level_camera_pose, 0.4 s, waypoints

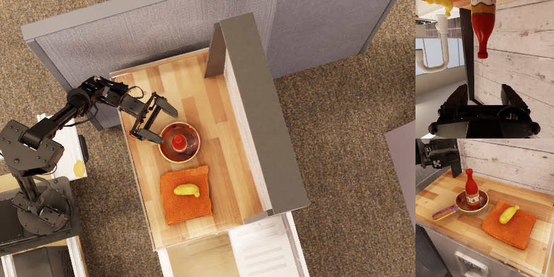R -84 1328 220, 87 0 -49, 49 2 87, 49. Camera 1488, 0 99 15, 100 0 0
R479832305587500451549502587049

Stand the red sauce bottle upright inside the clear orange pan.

done
